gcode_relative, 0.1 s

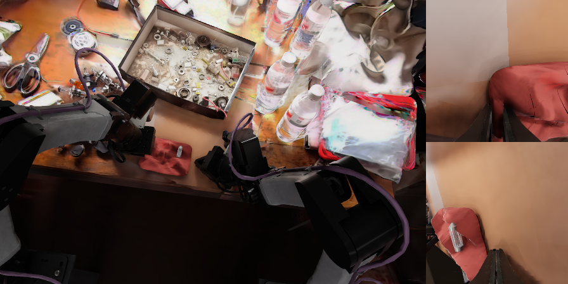R 295 -37 9, 29 65 -70, -19 -68 -71, 0. L 309 111 13, 12 -22 -97, -4 -97 22, 9. Camera 2 -2 850, 39 -7 -92, 11 -99 12

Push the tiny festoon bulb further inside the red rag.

T2 G91 G1 X0.0 Y0.0 Z0.0 A0.0 B0.0 C0.0 S5.9
